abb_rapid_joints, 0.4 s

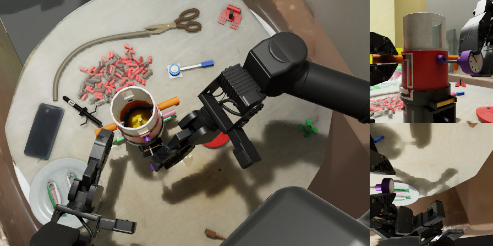R joints -8 -39 26 -106 40 -51 49, 291 3 158, 0 80 -60, 18 59 78, 32. L joints -79 44 -143 -103 -15 19 58, 415 60 155, 59 -81 -2, 0 2 -100, 16. Camera 182 20 1005, 17 -13 -98, -61 -79 0
T_ROB_R: MoveAbsJ [-8.3,-38.6,26.5,-106.2,40.0,-51.4,48.6], vmax, fine, tool0;
T_ROB_R: g_MoveTo 31.8;
T_ROB_L: MoveAbsJ [-78.6,44.4,-142.6,-102.6,-15.2,19.1,58.2], vmax, fine, tool0;
T_ROB_L: g_MoveTo 15.5;

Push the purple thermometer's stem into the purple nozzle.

T_ROB_R: MoveAbsJ [-9.5,-39.0,27.0,-107.6,40.3,-50.8,50.9], vmax, fine, tool0;
T_ROB_R: g_MoveTo 0.0;
T_ROB_L: g_MoveTo 0.0;
